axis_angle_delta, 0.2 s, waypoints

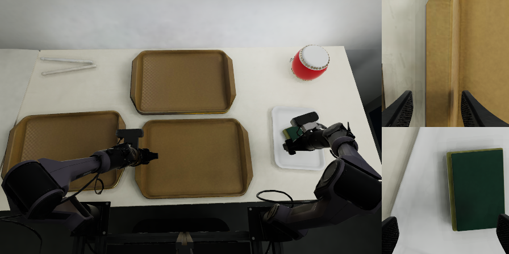R 277 -420 81, 24 8 -97, 34 -94 1, 91. L 212 167 45, 25 0 -97, 7 -100 2, 47. Camera -12 -13 942, 36 -1 -93, 3 -100 2

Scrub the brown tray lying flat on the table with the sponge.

right position: 0.7 -1.6 0.4; rotation: -0.44 -0.37 0.82 0.9; gripper: 9.6
left position: 0.5 -0.4 0.5; rotation: -0.93 -0.36 -0.07 2.3; gripper: 4.6
